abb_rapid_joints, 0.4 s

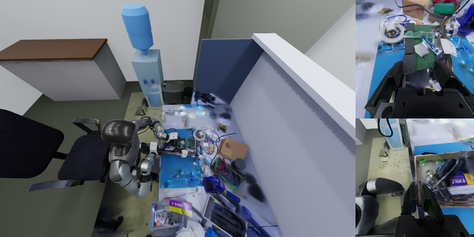R joints -44 -32 43 -50 47 74 6, 150 52 67, 10 74 -66, 99 -13 0, 7. L joints -45 41 -27 -30 -98 44 77, 323 77 106, 79 -11 -60, -11 -99 3, 61. Camera 312 -196 892, 1 53 -85, 100 -1 0
T_ROB_R: MoveAbsJ [-44.5,-31.7,42.6,-49.8,47.4,73.9,6.1], vmax, fine, tool0;
T_ROB_R: g_MoveTo 7.1;
T_ROB_L: MoveAbsJ [-45.4,41.2,-26.7,-30.0,-98.1,43.5,76.6], vmax, fine, tool0;
T_ROB_L: g_MoveTo 61.1;

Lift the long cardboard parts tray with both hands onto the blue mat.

T_ROB_R: MoveAbsJ [-35.6,-46.3,43.5,-52.9,43.3,59.1,9.3], vmax, fine, tool0;
T_ROB_R: g_MoveTo 0.0;
T_ROB_L: MoveAbsJ [-49.8,31.4,-36.1,-23.7,-89.5,43.0,76.2], vmax, fine, tool0;
T_ROB_L: g_MoveTo 20.3;
